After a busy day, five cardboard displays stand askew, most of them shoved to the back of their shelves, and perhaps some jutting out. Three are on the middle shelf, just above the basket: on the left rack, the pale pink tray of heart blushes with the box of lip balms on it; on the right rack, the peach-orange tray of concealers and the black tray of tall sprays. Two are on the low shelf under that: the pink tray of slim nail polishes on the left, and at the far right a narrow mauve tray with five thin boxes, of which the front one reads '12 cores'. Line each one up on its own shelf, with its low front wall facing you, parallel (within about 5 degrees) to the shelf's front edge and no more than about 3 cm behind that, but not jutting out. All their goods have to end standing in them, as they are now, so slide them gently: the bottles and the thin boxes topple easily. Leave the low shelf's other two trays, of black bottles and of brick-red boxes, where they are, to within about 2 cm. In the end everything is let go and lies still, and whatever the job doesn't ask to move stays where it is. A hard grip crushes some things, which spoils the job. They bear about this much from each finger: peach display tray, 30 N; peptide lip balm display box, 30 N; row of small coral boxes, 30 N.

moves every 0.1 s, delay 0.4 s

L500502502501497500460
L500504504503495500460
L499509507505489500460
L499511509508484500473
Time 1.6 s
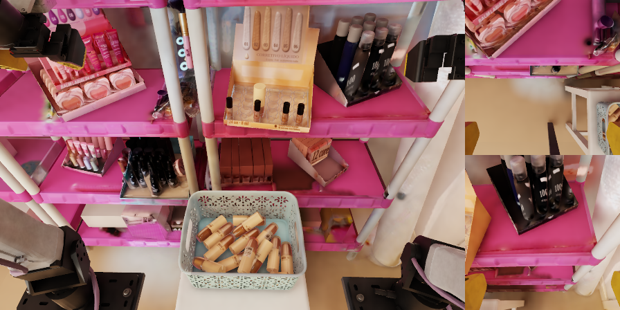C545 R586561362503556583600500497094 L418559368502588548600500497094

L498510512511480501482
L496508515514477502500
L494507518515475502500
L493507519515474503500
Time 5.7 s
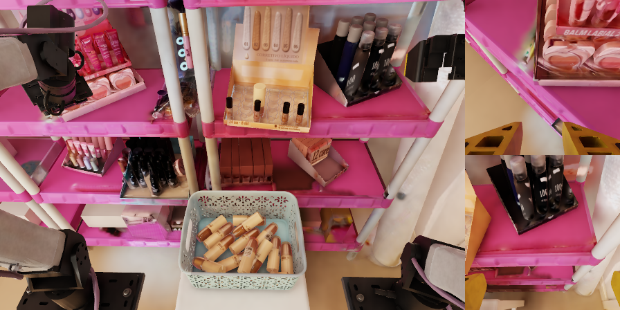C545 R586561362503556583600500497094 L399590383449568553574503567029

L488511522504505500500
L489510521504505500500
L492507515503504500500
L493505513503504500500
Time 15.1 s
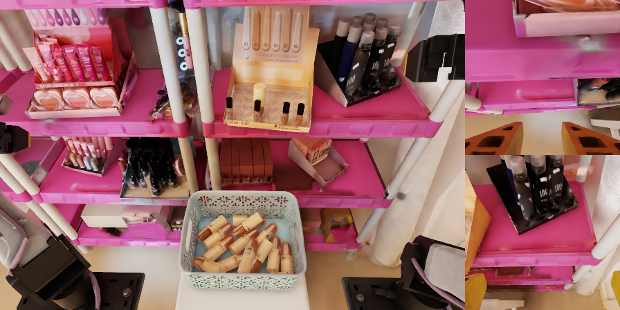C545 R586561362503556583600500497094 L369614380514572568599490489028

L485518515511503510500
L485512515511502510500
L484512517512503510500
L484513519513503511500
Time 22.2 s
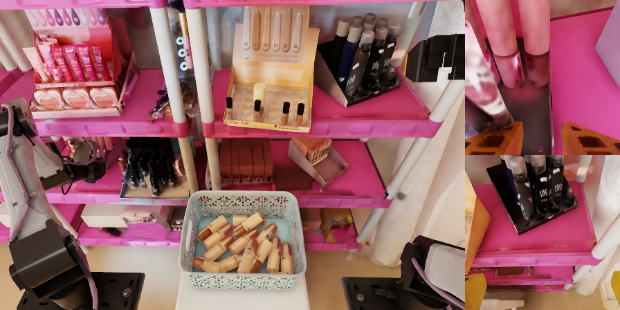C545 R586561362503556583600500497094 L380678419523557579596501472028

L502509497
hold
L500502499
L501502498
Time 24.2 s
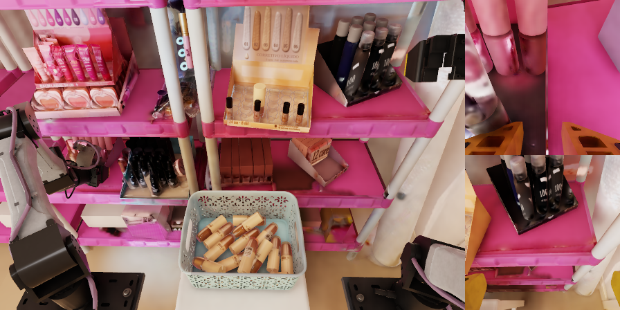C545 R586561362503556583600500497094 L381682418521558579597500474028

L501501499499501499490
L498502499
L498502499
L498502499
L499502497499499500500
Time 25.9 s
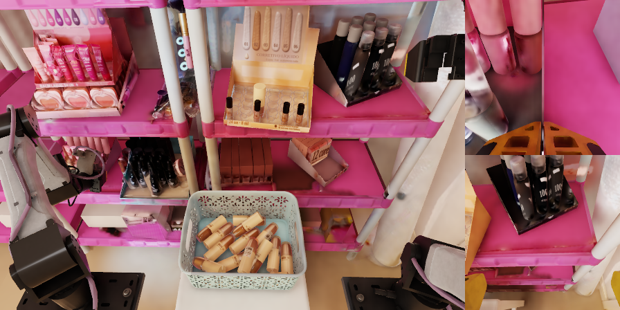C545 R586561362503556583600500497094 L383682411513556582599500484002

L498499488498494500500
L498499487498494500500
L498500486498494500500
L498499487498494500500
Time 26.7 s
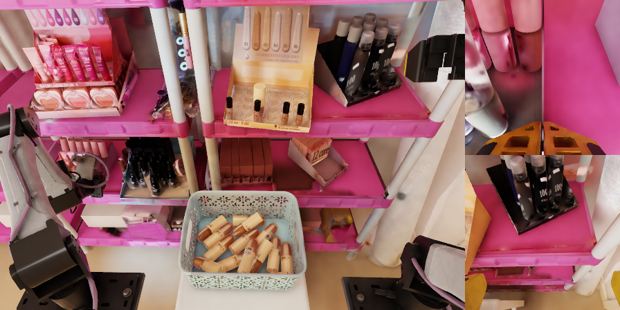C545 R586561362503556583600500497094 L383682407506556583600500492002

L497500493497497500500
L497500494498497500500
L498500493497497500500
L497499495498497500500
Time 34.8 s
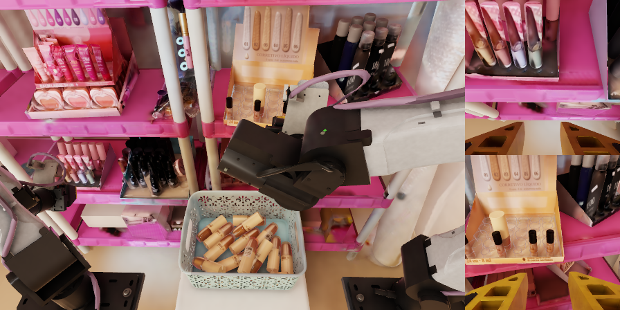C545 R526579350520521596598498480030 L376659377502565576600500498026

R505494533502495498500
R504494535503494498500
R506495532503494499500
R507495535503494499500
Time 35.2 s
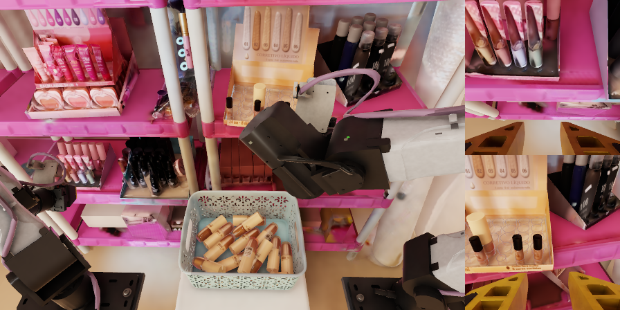C545 R534582359525521594597494476030 L376659377502565576600500498026

R504496538503493498500
R504498534502494498500
R503499535502493499500
R502497538503493500500
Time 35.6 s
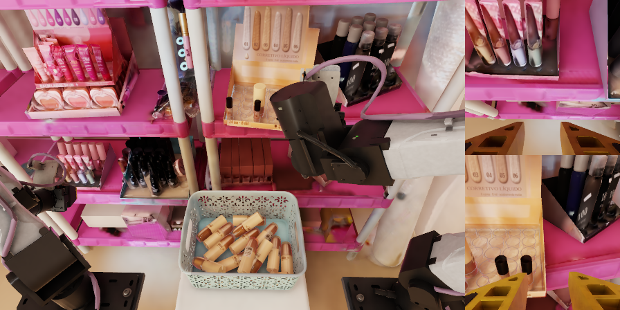C545 R538582369525520595597493477030 L376659376502565576600500498026

R502495535503494500500
R499491539503494501500
R497486541505494502500
R497485539505495503500
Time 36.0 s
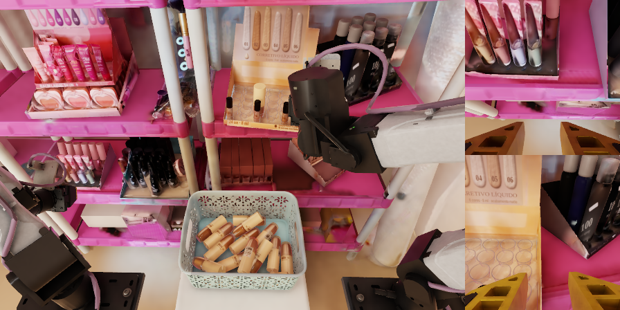C545 R542584380525521595597489477030 L376660376502565576600500498026

R499490539504495502500
R499491538503495502500
R499491533503495502500
R498496529502495502500
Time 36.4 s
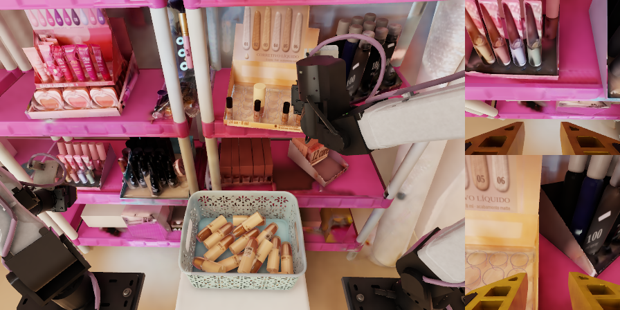C545 R545585392524522595597487478030 L376660376502565576600500498026

R497499524501495502500
R498501523501496501500
R498498516502497501500
R497499511501497502500
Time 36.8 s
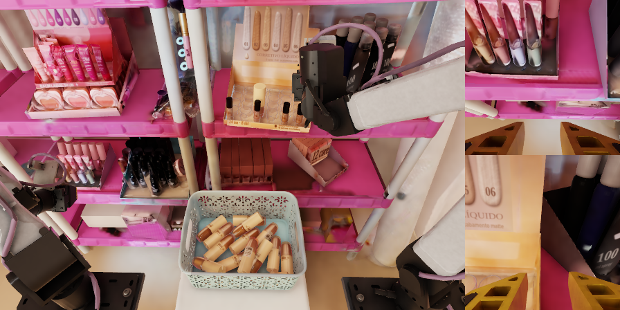C545 R546586402523523595597488479030 L376660376502565576600500498026

R497499508501497502500
R497500508501498502500
R498504507
R498503506500498502500
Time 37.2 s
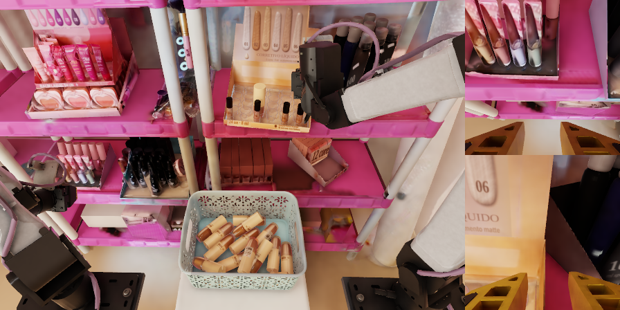C545 R546589407522526594597487481030 L376659376502565576600500498026

R499502505500498503500
R499501505501499503500
R499502505501499503500
R498501505501499503500
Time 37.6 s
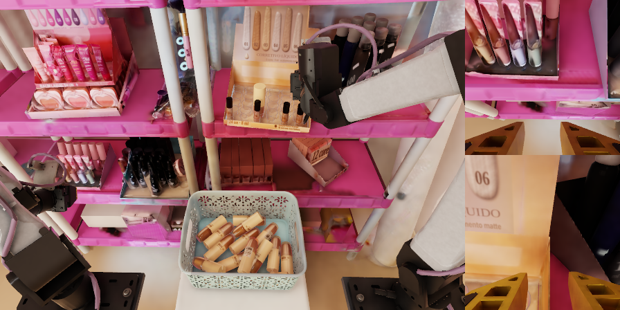C545 R546592408521528594597486482030 L376659376502565576600500498026

R498498504501499503500
R499496504502499503500
R499495504502499503500
R499495504502499503500
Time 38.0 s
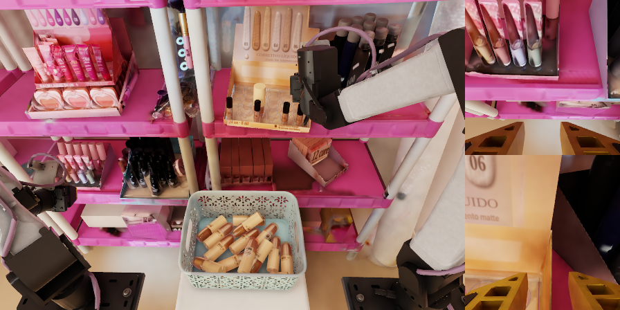C545 R546594408521529593597486483030 L376659376502565576600500498026

R499495504502499503500
R499496503502499502500
R499497502
R499498501
R499498501
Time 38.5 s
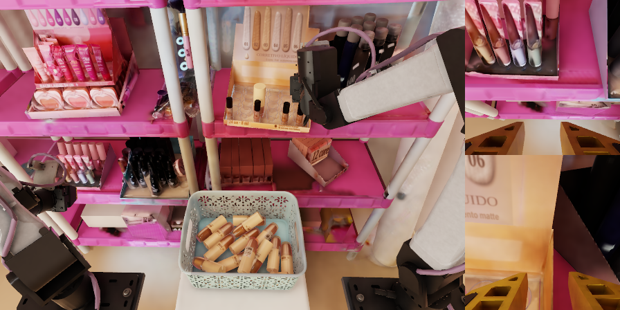C545 R546593409520529593598487483030 L376659376502565576600500498026

R500498501
hold
hold
hold
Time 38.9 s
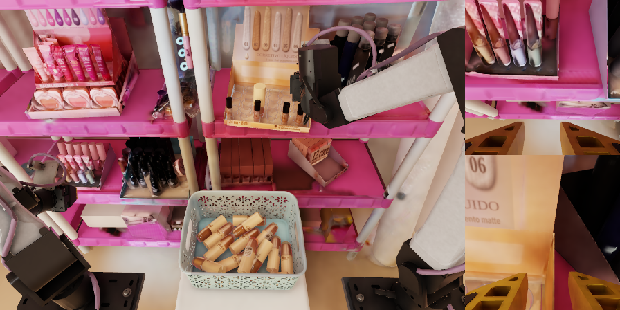C545 R546593409519529594598488484030 L376659376502565576600500498026

hold
hold
hold
R500501499500500500475
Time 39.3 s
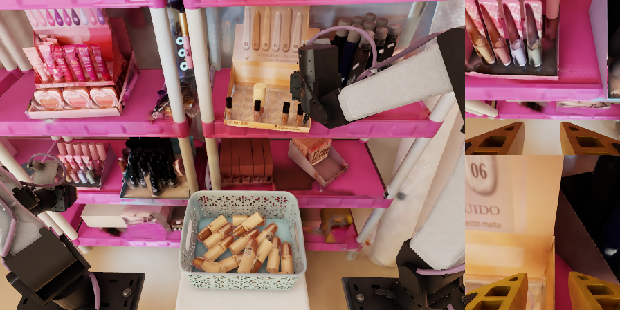C545 R546592410519528594598489483030 L376659376502565576600500498026

R500501499500500500475
R500501500500500500488
R499502499
R499502499
R499502499
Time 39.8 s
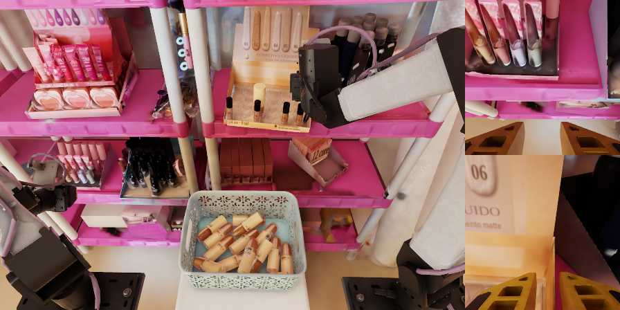C545 R546592410519528594598490483003 L376659376502565576600500498026

R499502503
R498502506499497500500
R497502514499495499500
R497502521499494499500
R496502523498494498500
R496502521498494498500
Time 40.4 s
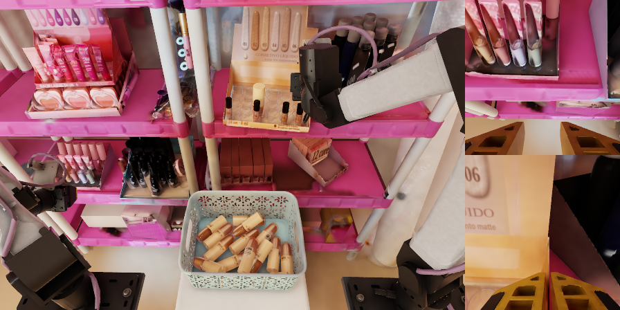C545 R546592410519527594598490483003 L376659376502565576600500498026

R497502517498495497500
R498502511498497497500
R500502509498499497500
R501502509498500497500
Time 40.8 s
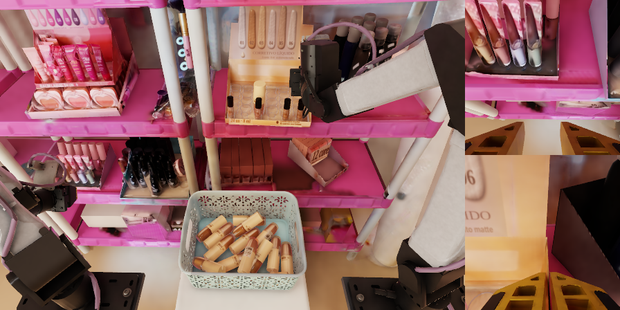C545 R545592417514527595599492488003 L376659376502565576600500498026

R501502510498500497500
R502502510498500497500
R503503509498501497500
R504503508498502498500
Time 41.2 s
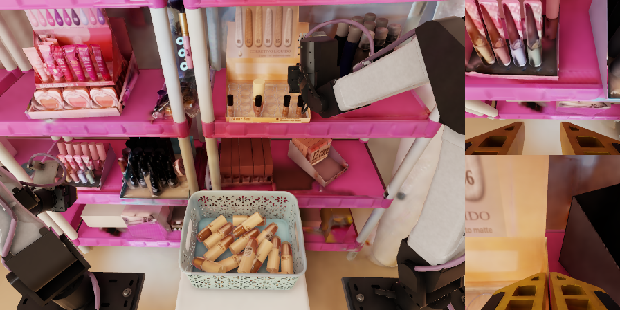C545 R544592419512527596599492490003 L376659376502565576600500498026

R504503506497502498500
R505503504497502498500
R505503502497502498500
R505503501498502498500
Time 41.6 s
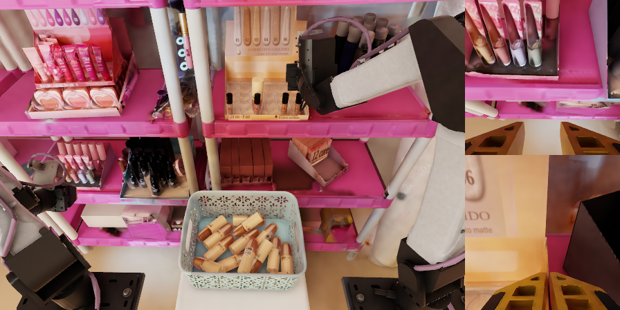C545 R543592422511526596599492491003 L376659376502565576600500498026

R505503501498502498500
R505503501498502498500
R505503501498502498500
R505503501498501498500
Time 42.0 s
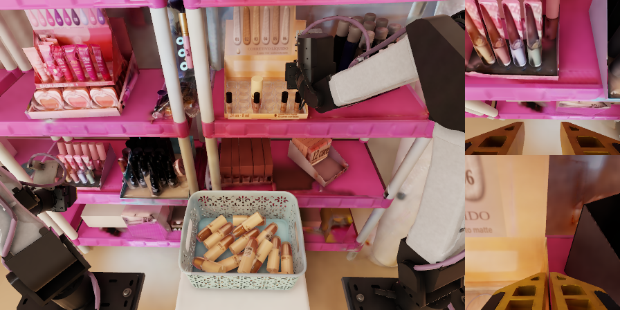C545 R543592423511527596599492491003 L376659376502565576600500498026

R505503500
R504503500
R504503499
R504503499
R503503499
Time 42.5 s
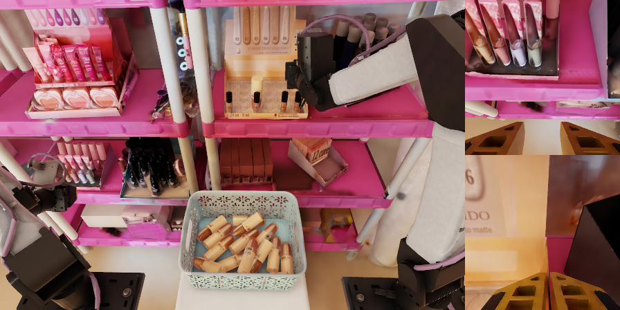C545 R543592423511527595599491491003 L376659376502565576600500498026

R503502499
R503502499
R502502499
R502502499
R502502499
R502502499
R502502499
R501502499
R501502499
R501502499
R501502499
R501502499
R501502499499501500521
R501502499499501500521
R498499500501500501513
R491494501503498503500
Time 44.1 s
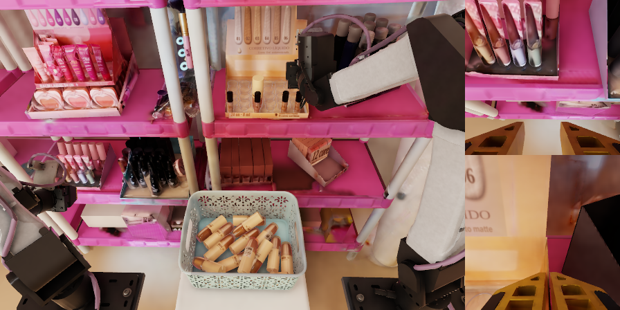C545 R543592424512528595599490491003 L376659376502565576600500498026

R491494501504498503500
R491494501504498503500
R486486502506496505500
R482479504508494506500
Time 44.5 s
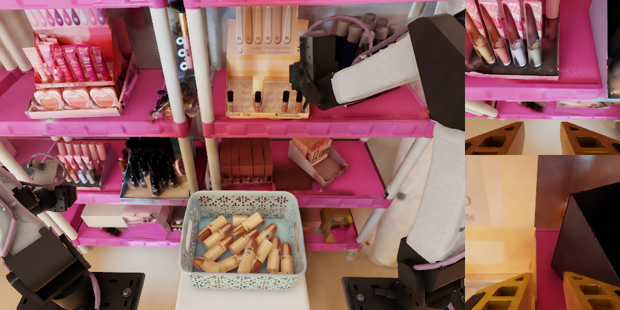C545 R546594423516531594598487488023 L376659376502565576600500498026

R483473503509494505500
R484468502509494505500
R486460492510495504500
R487451482511496503500
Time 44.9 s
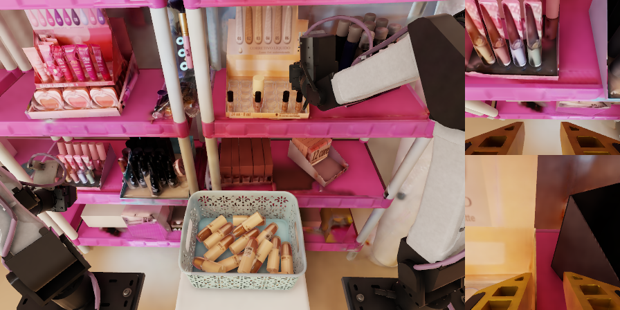C545 R546594423515529594598487488023 L376659376502565576600500498026

R487453468510497503500
R489461459508498502500
R492475455504500501500
R495484467
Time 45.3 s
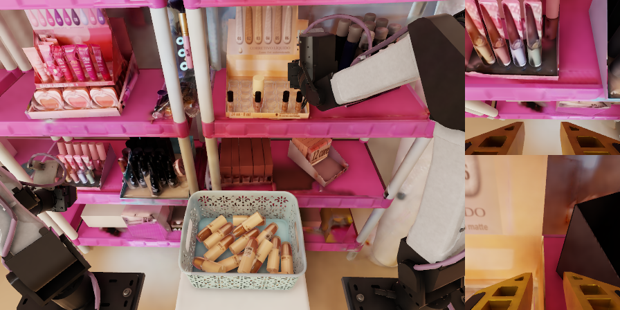C545 R544590422513527596599489490023 L376659376502565576600500498026

R496489467
R497492463500501501500
R497495455
R497490465
